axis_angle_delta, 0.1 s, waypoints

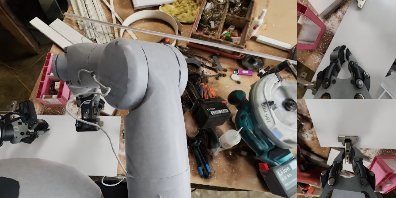R 339 17 45, -21 -3 -98, -11 99 -1, 16. L 265 187 35, 36 -57 -74, -85 -53 0, 0. Camera 102 -209 746, 41 4 -91, 9 -100 0

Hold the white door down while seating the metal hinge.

right position: -0.2 -0.3 -0.7; rotation: 0.02 0.99 -0.13 0.7; gripper: 0.0
left position: 0.0 0.2 -0.2; rotation: 0.80 -0.03 0.60 0.4
